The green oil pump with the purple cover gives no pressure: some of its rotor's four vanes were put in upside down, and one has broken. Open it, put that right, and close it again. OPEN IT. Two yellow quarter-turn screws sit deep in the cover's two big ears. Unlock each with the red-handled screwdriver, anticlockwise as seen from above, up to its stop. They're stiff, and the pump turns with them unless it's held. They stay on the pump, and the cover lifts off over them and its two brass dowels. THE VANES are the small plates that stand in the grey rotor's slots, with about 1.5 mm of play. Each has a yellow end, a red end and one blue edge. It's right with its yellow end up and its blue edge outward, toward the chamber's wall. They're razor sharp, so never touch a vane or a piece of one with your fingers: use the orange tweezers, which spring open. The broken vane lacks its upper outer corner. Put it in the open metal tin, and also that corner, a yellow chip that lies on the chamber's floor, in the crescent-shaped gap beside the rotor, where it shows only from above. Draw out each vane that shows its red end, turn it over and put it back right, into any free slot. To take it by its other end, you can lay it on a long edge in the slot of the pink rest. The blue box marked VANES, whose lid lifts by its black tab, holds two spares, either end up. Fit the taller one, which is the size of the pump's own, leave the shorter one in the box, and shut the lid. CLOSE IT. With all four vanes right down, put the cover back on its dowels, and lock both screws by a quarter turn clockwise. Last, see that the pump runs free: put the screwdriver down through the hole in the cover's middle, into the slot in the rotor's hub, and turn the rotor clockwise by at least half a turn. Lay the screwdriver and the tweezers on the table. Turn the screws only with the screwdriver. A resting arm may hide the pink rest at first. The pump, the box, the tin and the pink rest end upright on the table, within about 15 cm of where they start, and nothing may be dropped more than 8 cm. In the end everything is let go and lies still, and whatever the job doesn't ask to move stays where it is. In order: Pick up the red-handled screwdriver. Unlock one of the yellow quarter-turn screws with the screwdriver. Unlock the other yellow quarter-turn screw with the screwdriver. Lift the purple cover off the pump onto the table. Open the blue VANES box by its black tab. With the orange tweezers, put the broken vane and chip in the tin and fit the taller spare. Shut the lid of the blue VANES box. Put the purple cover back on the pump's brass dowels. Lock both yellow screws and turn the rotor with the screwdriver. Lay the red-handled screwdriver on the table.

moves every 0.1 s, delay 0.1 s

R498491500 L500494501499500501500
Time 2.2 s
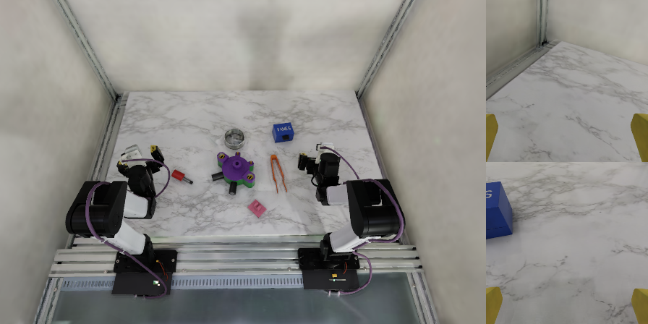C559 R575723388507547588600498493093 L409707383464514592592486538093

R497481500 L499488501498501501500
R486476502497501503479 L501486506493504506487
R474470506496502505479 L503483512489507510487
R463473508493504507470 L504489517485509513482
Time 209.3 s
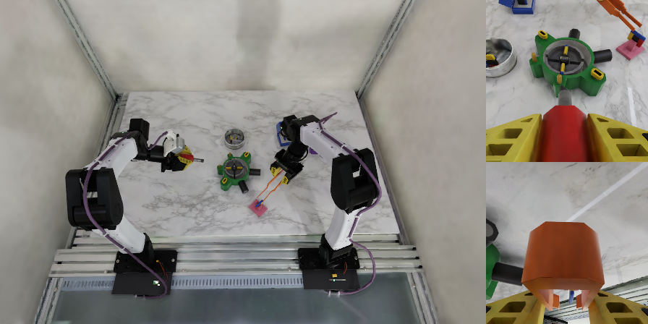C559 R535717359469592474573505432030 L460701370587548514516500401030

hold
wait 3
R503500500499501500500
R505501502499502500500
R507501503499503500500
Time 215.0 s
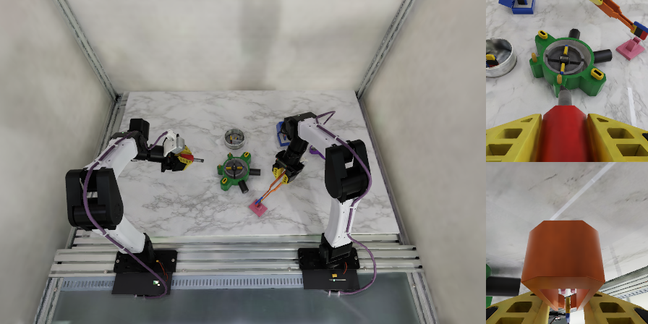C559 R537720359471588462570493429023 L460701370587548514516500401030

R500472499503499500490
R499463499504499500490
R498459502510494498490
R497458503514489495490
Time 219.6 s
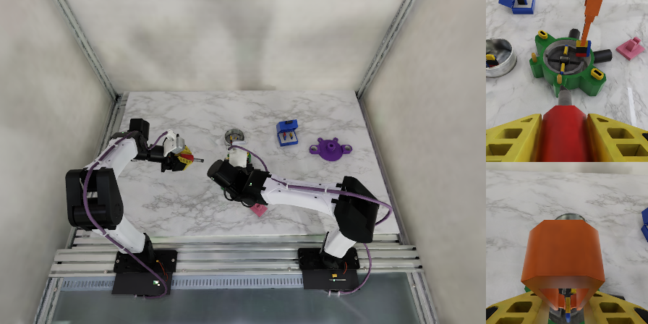C559 R497693366493549587600498509024 L460701370587548514516500401030

R496492504504501504490
R497494503503501504490
R498496502502500503490
R499498501
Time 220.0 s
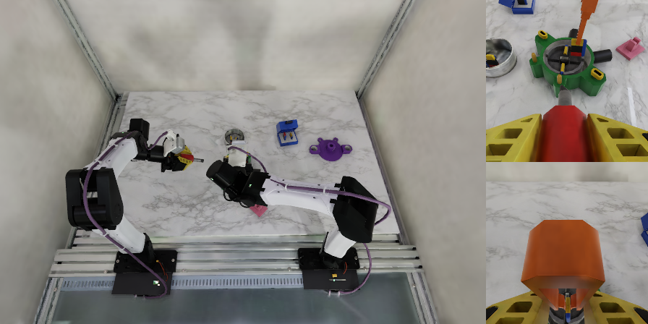C559 R496691367492545589600501508024 L460701370587548514516500401030

hold
hold
hold
hold
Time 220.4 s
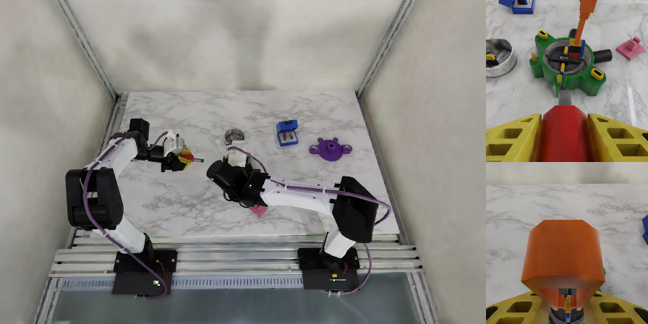C559 R496692367492545589600501508024 L460701370587548514516500401030

R500499498499499500490
R500499497498498500490
R500499497
R500499497
R500499497
R500499497
R500499497
R501499497
R501498498
R501497499
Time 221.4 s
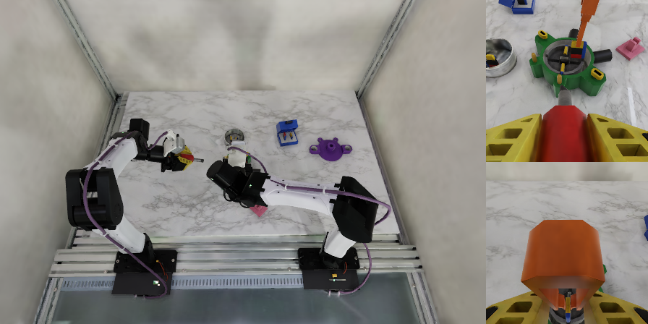C559 R496692367491547588600501509024 L460701370587548514516500401030

R501496499
R500497500
hold
hold
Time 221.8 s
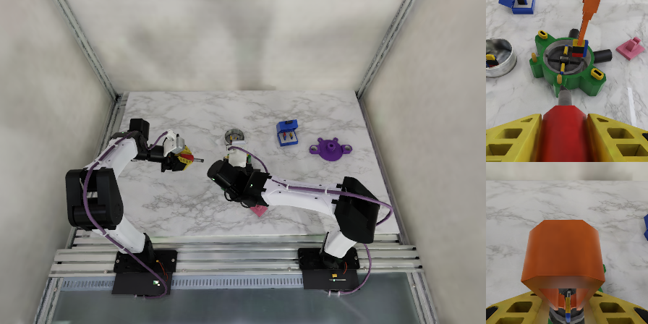C559 R496692367491547588600501510024 L460701370587548514516500401030

hold
hold
R499499500
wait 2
R498502501
R498505501499500499490
R498507501
R497509501
R497512501498500497490
R497514501498500497490
R496517501498500496490
R496519502497500496490
R495521502497500495490
R495522502497500496490
R495522503497500496490
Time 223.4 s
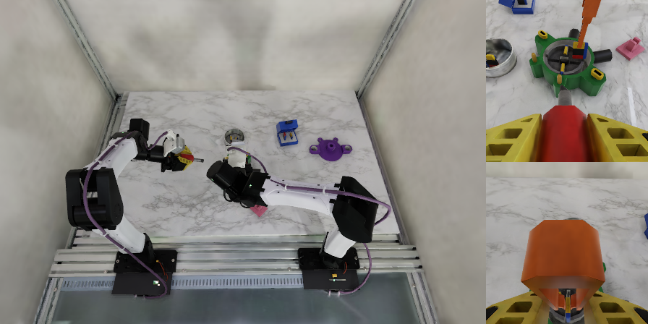C559 R496694367492548588600500510023 L460701370587548514516500401030

R496521503497500497490
R495523504496500496490
R495526504496500496490
R495528504496500496490
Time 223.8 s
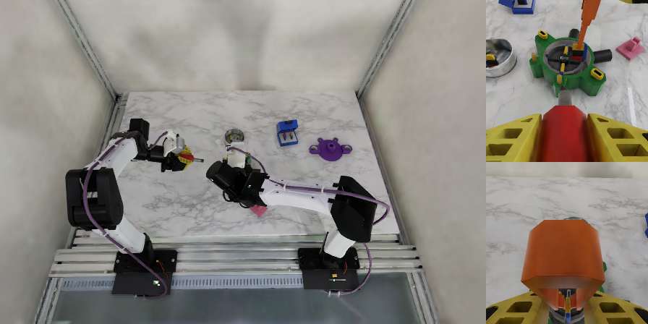C559 R495694367491547588600500510023 L460701370587548514516500401030

R500500500500500500490
R500500500
hold
hold
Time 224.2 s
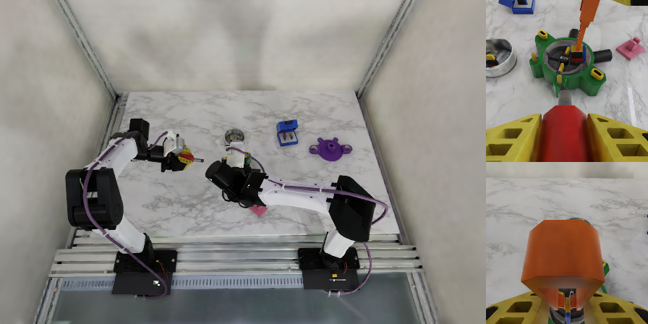C559 R495694367491547588600501510023 L460701370587548514516500401030

R501497501
R501494501
R501490500
R501486501
R500483501
R499482501
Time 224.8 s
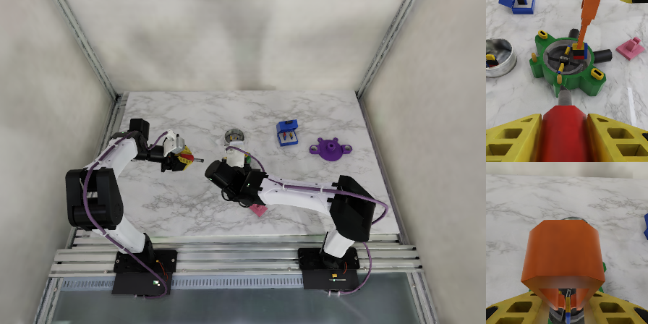C559 R495693367492548587599498510023 L460701370587548514516500401030

R499482501
R499482501
R500486500502503503490
R500489499504506503490
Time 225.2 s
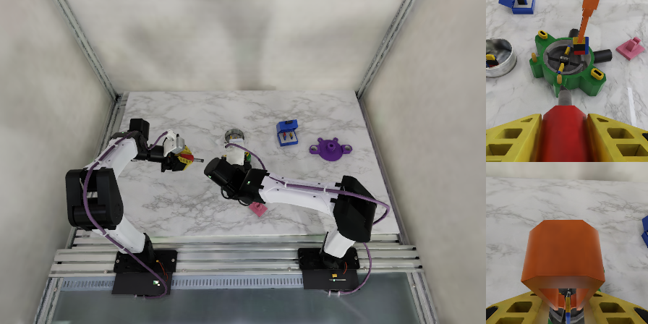C559 R495690367492548587599498510023 L460701370587548514516500401030

R502492497507511504490
R503493497510516505490
R503498498511518505490
R503505500511517503490
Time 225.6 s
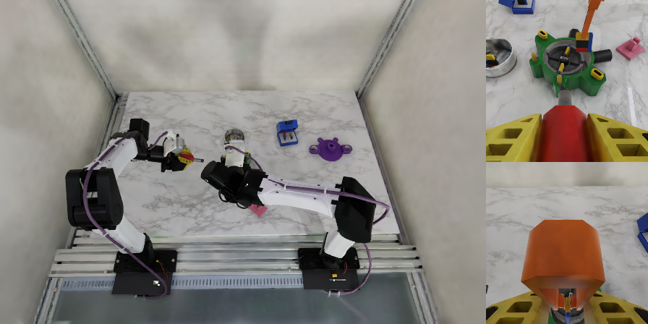C559 R494686365497543590600503502023 L460701370587548514516500401030

R502511501507513500490
R502512501505509498490
R500510501504506498490
R498509501503504497490
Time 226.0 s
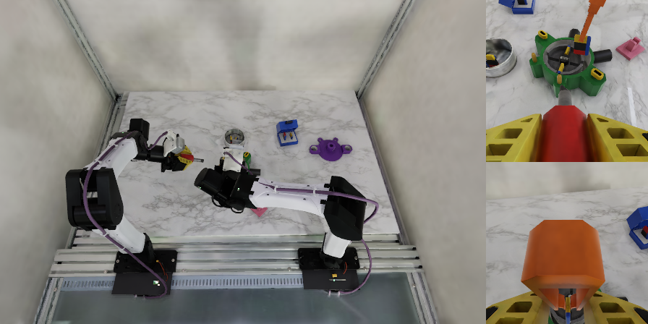C559 R495689364504539592600503495023 L460701370587548514516500401030

R498509501502503497490
R498509502502503497490
R499507503502503497490
R499507502502503497490
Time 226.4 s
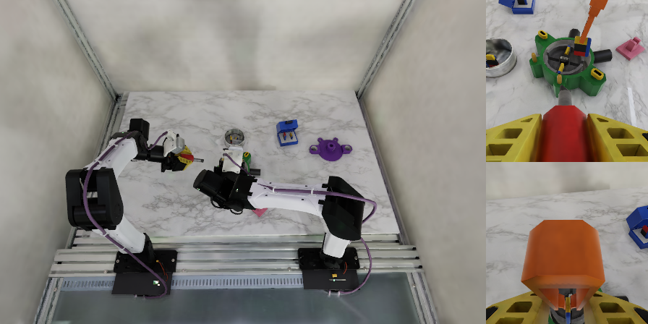C559 R494689364504539592600503494023 L460701370587548514516500401030

R499507502502503498490
R499506503502503498490
R500505502502503498490
R500502501
hold
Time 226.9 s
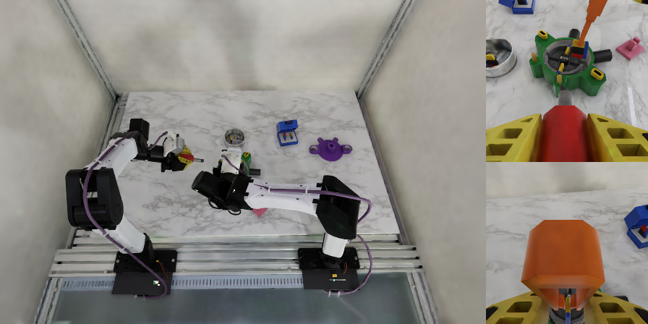C559 R494691364507537592600501492023 L460701370587548514516500401030

hold
hold
hold
hold
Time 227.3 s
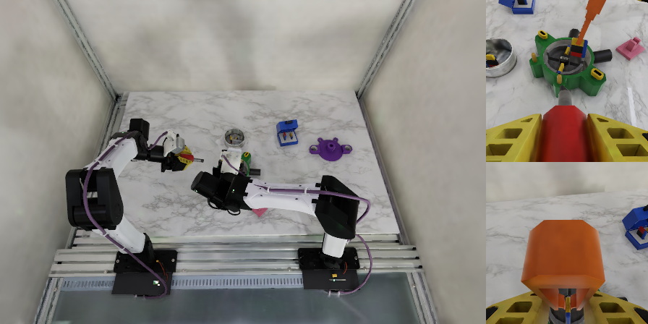C559 R494691364508537593600501491023 L460701370587548514516500401030

hold
R499501500499499501490
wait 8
R499503500499500500490
R499505500499500499490
R499506500
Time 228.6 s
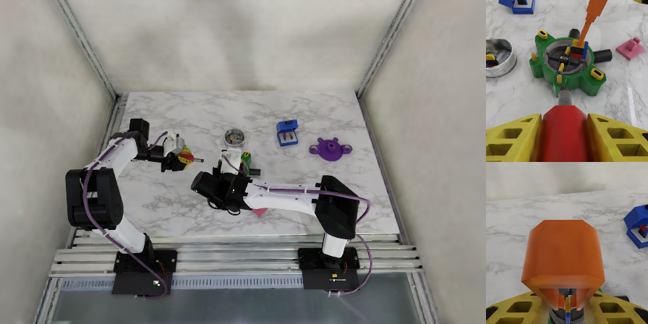C559 R494691364507537592600502492023 L460701370587548514516500401030

R499509501499500497490
R499511501499500496490
R499512501499500496490
R498512501498500496490
R498513501498500496490
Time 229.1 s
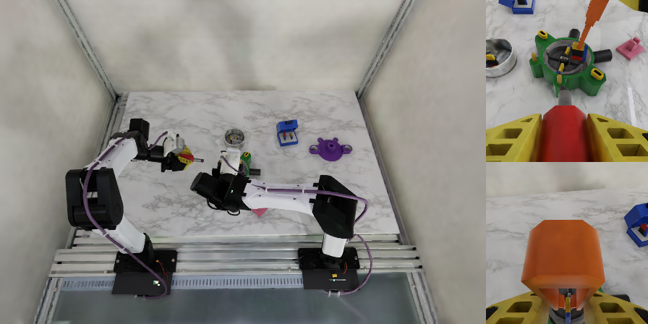C559 R494693364507538592600500492023 L460701370587548514516500401030

R499512501499500497490
R499511501499500497490
R499511501499501497490
R499512501499501496490
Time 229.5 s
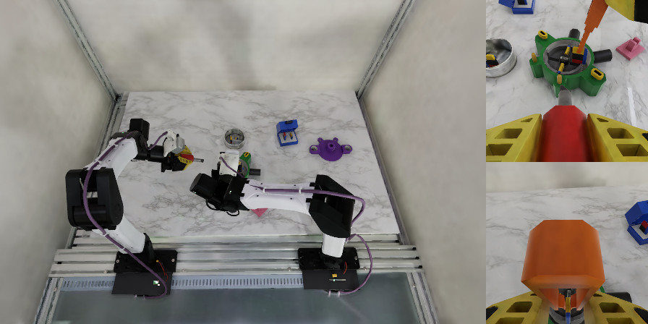C559 R493695364508539592600498492023 L460701370587548514516500401030

R499513502499501496490
R499512502
R500509502
R500510502499501499490
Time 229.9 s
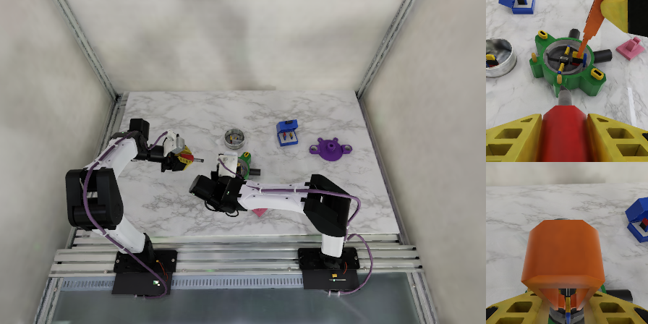C559 R493698364509540591600495492023 L460701370587548514516500401030

R499511503
R499511503
R499513503499501499490
R498513502
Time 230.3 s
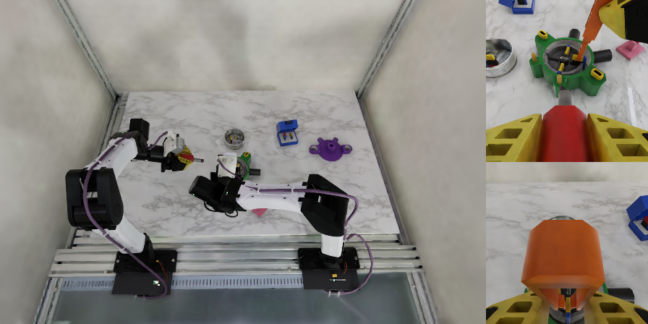C559 R492700364509540591600494493023 L460701370587548514516500401030

R498512502
R499510502
R499508502
R499508502
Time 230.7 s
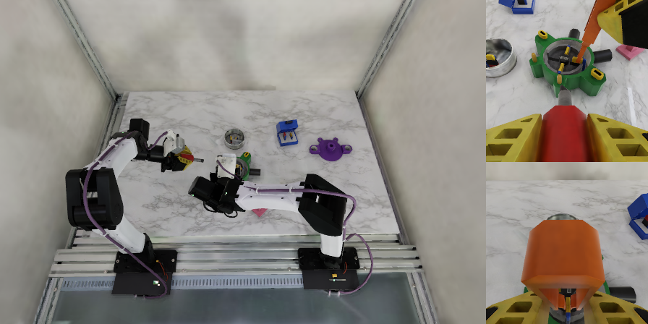C559 R492701365509540591600494493023 L460701370587548514516500401030

R499508502
R499508502
R500508502
R500506501
R500500500500500500490
R500500500
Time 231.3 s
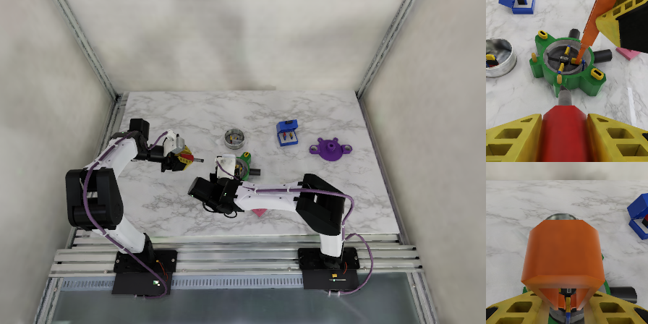C559 R492702365510540591599493492023 L460701370587548514516500401030

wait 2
R500500500500500500514
R500500500500500500506
hold
R502498500500500499495
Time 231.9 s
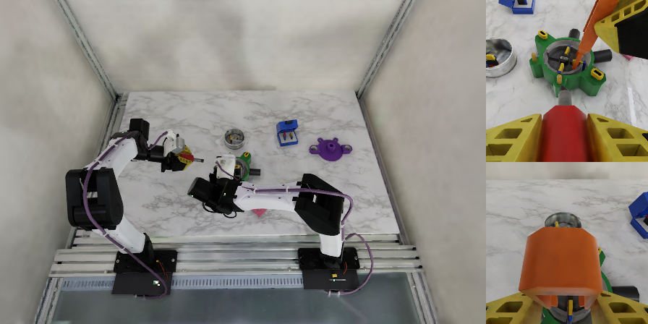C559 R491703365509540591600494492031 L460701370587548514516500401030

R503497500
R503497500
R503497500
R504490501
R505483502
R505477502
R504470502
R503468501
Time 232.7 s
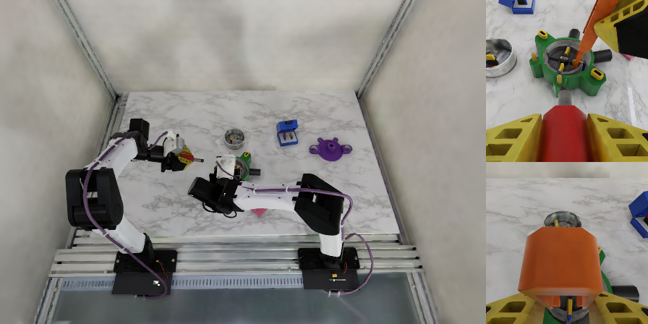C559 R491702365510540591599493492030 L460701370587548514516500401030

R503468501
R505470500
R504470500
R507473502499497503500
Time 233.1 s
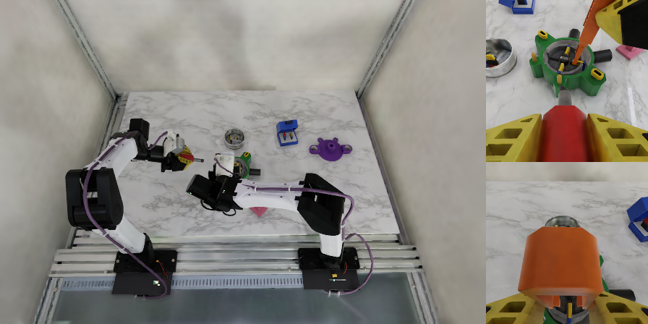C559 R491699365510541591599492492030 L460701370587548514516500401030

R509475504497493504500
R512479505495488506483
R512484505495484507483
R508487504497479508477
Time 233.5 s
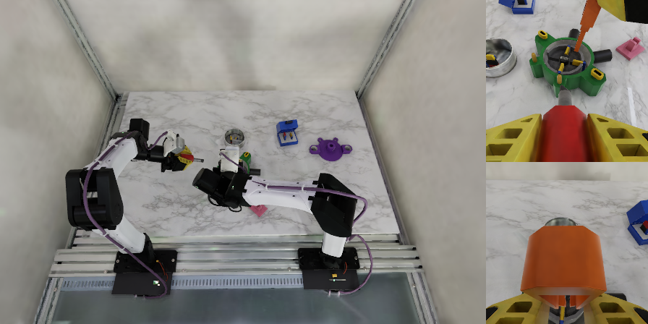C559 R496696366504546589600494499022 L460701370587548514516500401030

R503486504499475509479
R498488503502476509480
R492488503504479509480
R488488502505484508490
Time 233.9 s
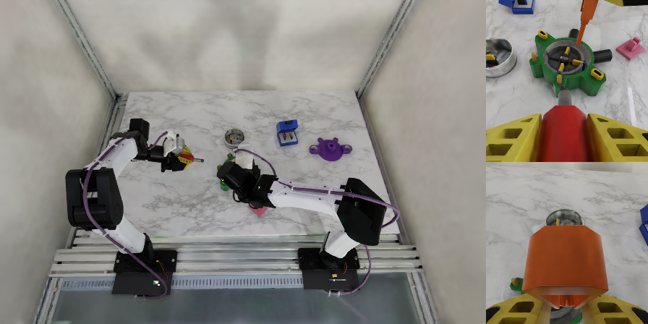C559 R501698367486549586599498517021 L460701370587548514516500401030

R488488502504489506490
R490487503504493506490
R494487504503496505490
R497491504503498504490
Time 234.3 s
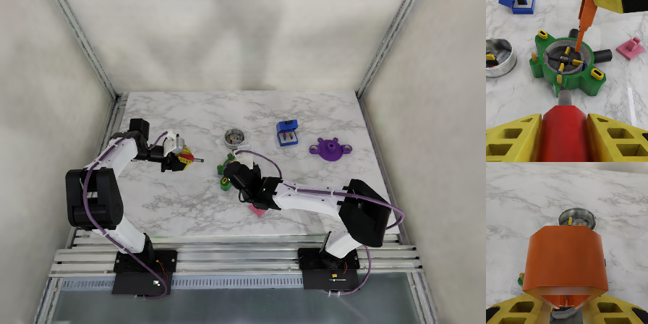C559 R500700368479549585597499524021 L460701370587548514516500401030

R498494504502498502490
R498494503502498502490
R497494503502498502490
R497494502502498503490
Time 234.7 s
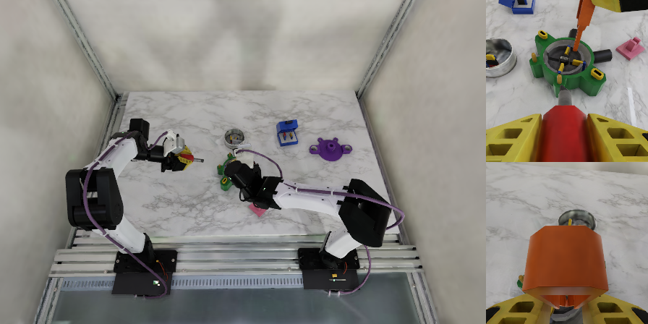C559 R500700368480549585597499524021 L460701370587548514516500401030

R497494502502498503490
R497494502502498503490
R497494502502498503490
R497494501502498502490
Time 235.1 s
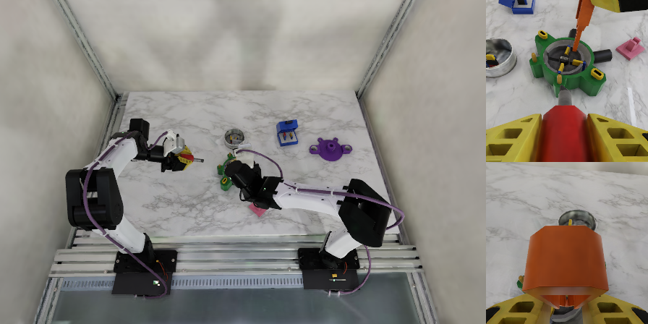C559 R500700369479548585597500524021 L460701370587548514516500401030

R497494501
R498495500
R500496500
R501497500
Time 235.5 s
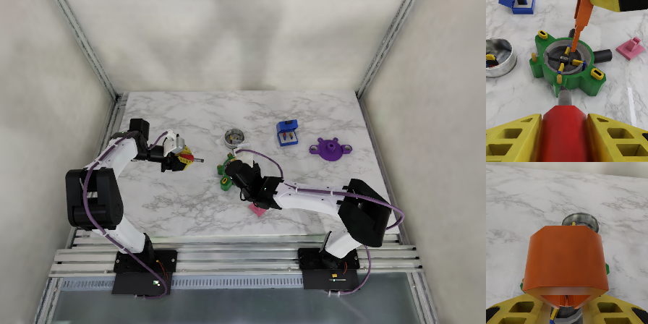C559 R499699369477547585597500526021 L460701370587548514516500401030

R501497500
R501497500
R501497500
R501497499
R500498499
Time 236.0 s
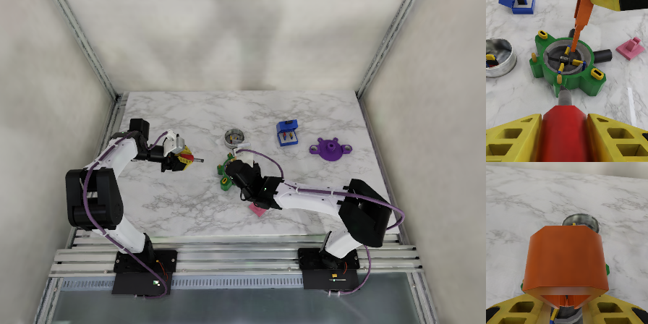C559 R499698369477547585597501526021 L460701370587548514516500401030

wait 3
R501501498499500500490
R502501497498499499490
R502501497
R502502497
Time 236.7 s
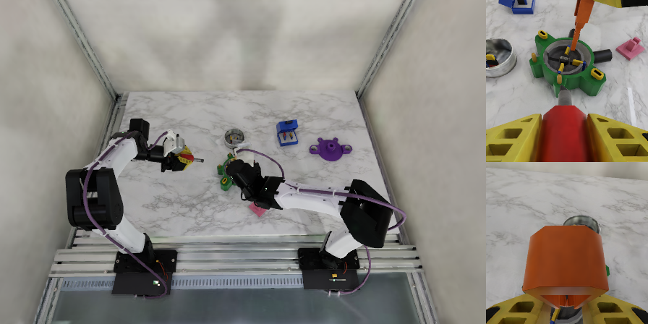C559 R499697369476546585596502526021 L460701370587548514516500401030

R502507497498499497490
R501511498497499496490
R501514498497499496490
R500517499497499495490
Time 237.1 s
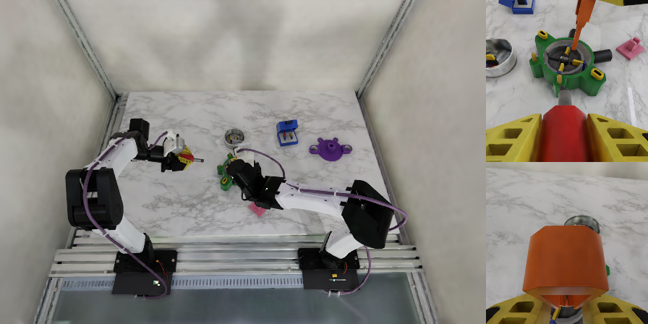C559 R499697368476547585596502527021 L460701370587548514516500401030

R500520500496500495490
R500522500496500495490
R500522500496500495490
R500521500496500495490
R497520498497500495490
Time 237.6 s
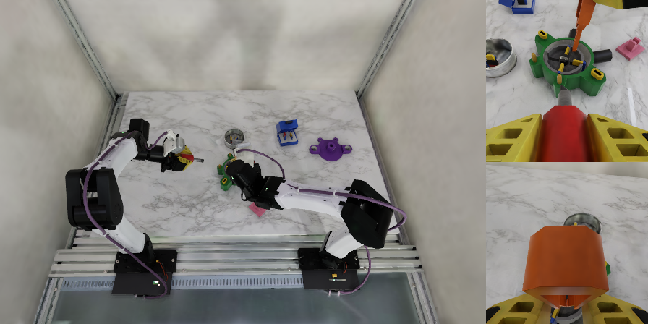C559 R499699368476548585596501527021 L460701370587548514516500401030

R493519495498500496490
R489519494499500497490
R486516494501500498490
R483513495503500499490
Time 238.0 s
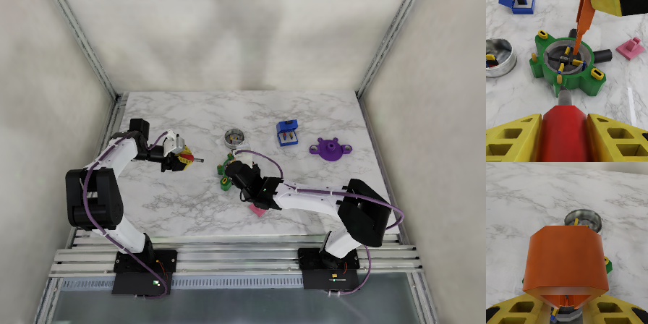C559 R498701367476549584596499528021 L460701370587548514516500401030

R482510499505501501490
R483508505506501502490
R483507508507501503490
R484505511507500503490
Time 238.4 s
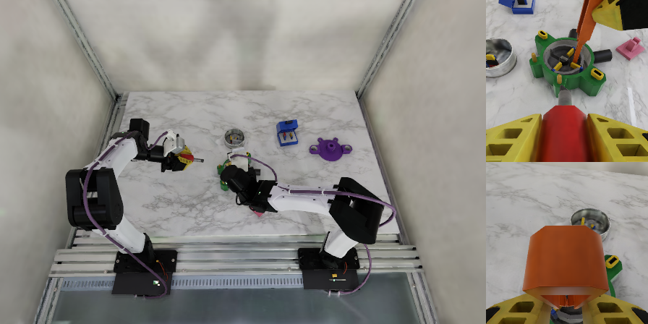C559 R494703368475546585596499528021 L460701370587548514516500401030

R487504513507500502490
R490503510505500502490
R492503507504500502490
R494503506503501502490
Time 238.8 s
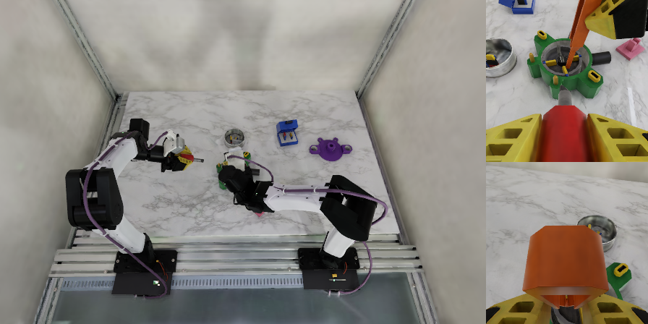C559 R492703369474542587596499530021 L460701370587548514516500401030

R495503505
R495501501
R496499498
R498492496
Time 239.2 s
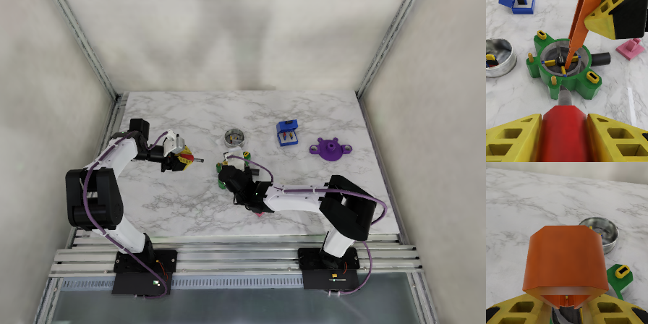C559 R492703369473542587596499530021 L460701370587548514516500401030

R500484495504501501490
R500478494505501502490
R501473493506501502490
R501476494505500502514
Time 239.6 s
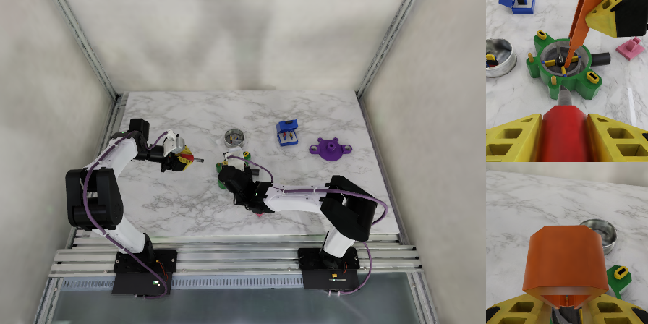C559 R492700369473540588596500529021 L460701370587548514516500401030

R501483495504500501508
R500490496502501500506
R500493496
R500493496
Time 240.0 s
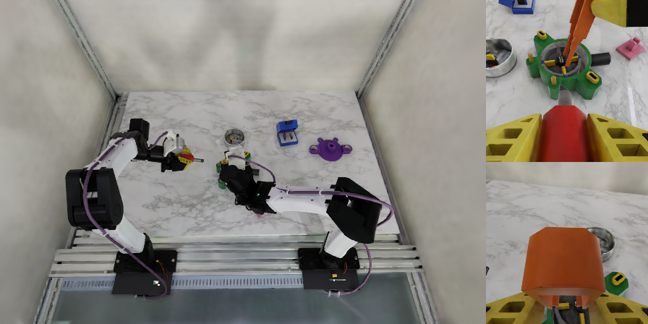C559 R492698368473538589596500529031 L460701370587548514516500401030

R499493496
R499494497
R501484498
R501474500
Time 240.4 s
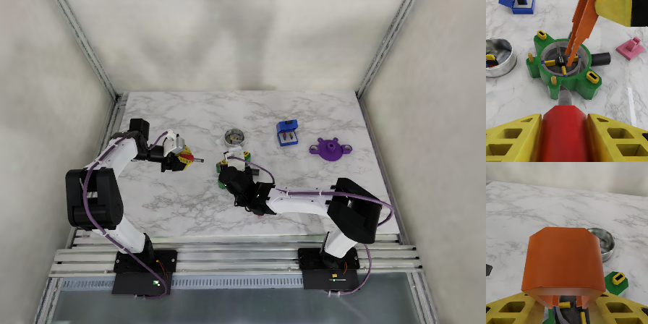C559 R492697367474537589596499529030 L460701370587548514516500401030

R509468510501500501500
R517468519501501502500
R519479521
R524491527499500500500
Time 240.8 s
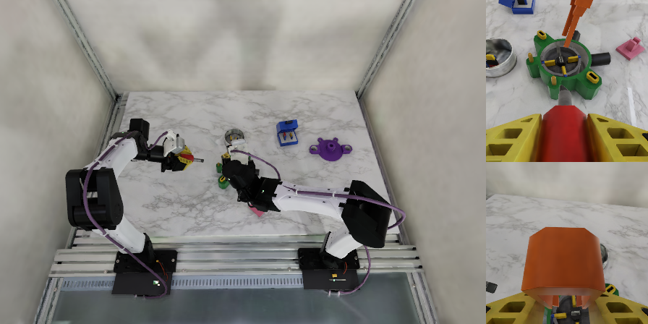C559 R497686371475534591597502526030 L460701370587548514516500401030

R523500528499498501500
R526503529500498502500
R529507528501497502500
R528507526502496503500
